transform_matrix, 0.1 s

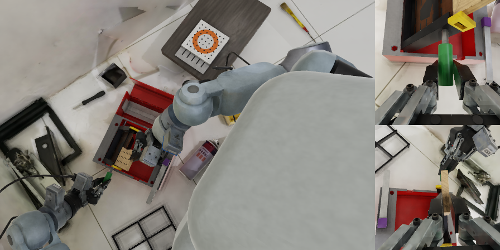R 294 55 308, 32 62 -72, 86 13 49, 10. L 354 162 182, -10 -59 -80, -96 -15 24, 18. Camera 113 39 1200, 11 -17 -98, -85 -53 0
right matrix: -0.399 0.860 0.318 0.294 0.773 0.129 0.622 0.055 0.493 0.494 -0.716 0.308; gripper: 0.010
left matrix: 0.264 -0.959 -0.105 0.354 -0.795 -0.155 -0.586 0.162 0.546 0.238 -0.803 0.182; gripper: 0.018

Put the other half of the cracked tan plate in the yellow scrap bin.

right matrix: -0.383 0.861 0.335 0.259 0.731 0.060 0.680 0.040 0.565 0.505 -0.652 0.323; gripper: 0.000
left matrix: 0.263 -0.961 -0.089 0.360 -0.795 -0.163 -0.585 0.163 0.547 0.225 -0.806 0.184; gripper: 0.000
